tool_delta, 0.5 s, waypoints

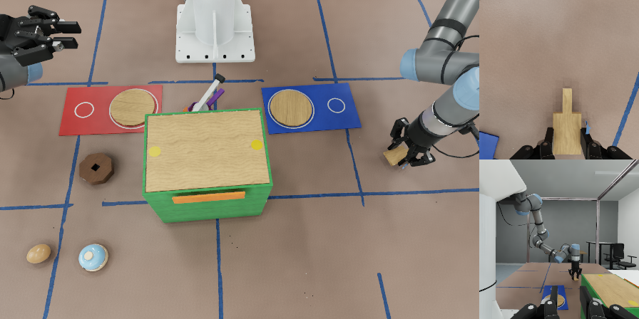R -308 466 473, 100 0 5, 5 0 -100, 36. L 482 770 375, -1 100 -1, 37 0 -93, 43. Camera 810, 4 91 41, 100 -4 0

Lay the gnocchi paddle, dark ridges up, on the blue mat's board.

R518499697500500500501 L437455419504467437460
